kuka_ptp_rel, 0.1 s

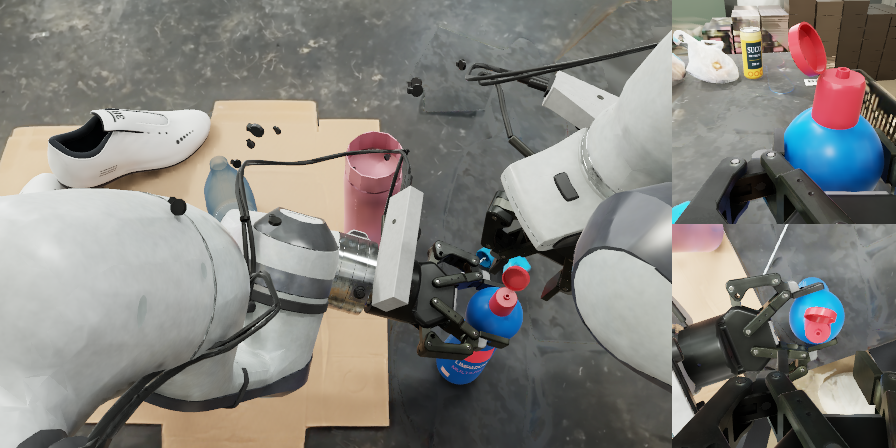R joints 26 -38 -12 -151 -2 117 -132, 351 -207 319, 5 11 -99, -53 -84 -12, 52. L joints -39 21 3 -127 -102 112 -33, 353 -216 196, -24 -94 -23, -97 25 1, 63. Camera 125 0 855, 49 -4 -87, -8 -100 0

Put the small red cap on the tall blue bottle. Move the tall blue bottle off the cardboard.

R: PTP_REL {A1 0.09, A2 0.38, A3 0.11, A4 0.08, A5 -0.22, A6 0.03, A7 -0.10}
R: GRIP(52.0)
L: GRIP(22.7)
